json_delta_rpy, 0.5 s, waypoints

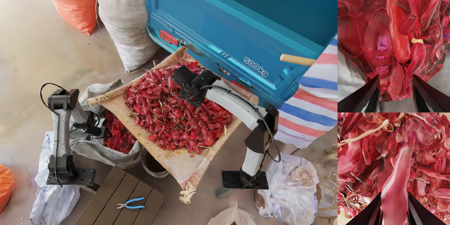R 314 -138 690, 45 -5 -89, -51 -83 -22, 33. L 309 351 224, 10 -45 -89, -9 -89 44, 47. Camera -193 -25 1428, 50 -1 -87, 2 -100 3

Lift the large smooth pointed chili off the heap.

{"right": {"position": {"x": 0.7, "y": 7.1, "z": 10.1}, "rotation": {"roll": 1.4, "pitch": -1.4, "yaw": -0.2}, "grip": 0.31}, "left": {"position": {"x": -0.1, "y": 0.1, "z": 0.0}, "grip": 0.49}}
